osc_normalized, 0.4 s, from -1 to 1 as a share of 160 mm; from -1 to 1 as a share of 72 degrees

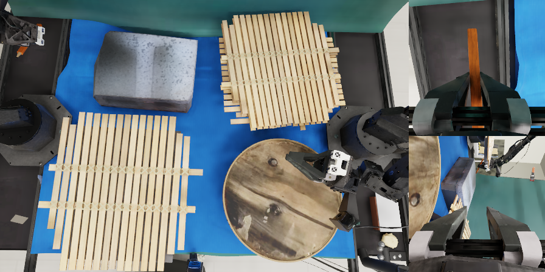R -89 -198 204, 29 94 -17, 2 17 99, 24. L 251 494 84, 34 -3 -94, -8 -100 0, 11. Camera -184 28 791, 23 -5 -97, 2 -100 5

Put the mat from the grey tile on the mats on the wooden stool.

[-0.203, 0.603, 0.133, -0.078, 0.014, 0.101, 0.21, 0.000, 0.000, 0.000, 0.000, 0.000, 0.000, 1.00]
